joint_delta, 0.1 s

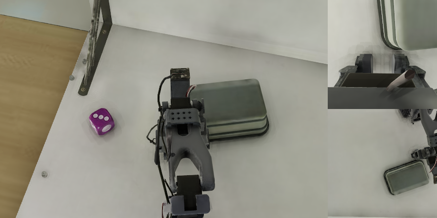R joints -17 -16 32 70 181, 163 44 15, 8 -1 -100, 25 -97 3, 29. Camera -202 -15 852, 47 12 -88, 24 -97 -1

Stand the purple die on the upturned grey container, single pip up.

R499500500500500501
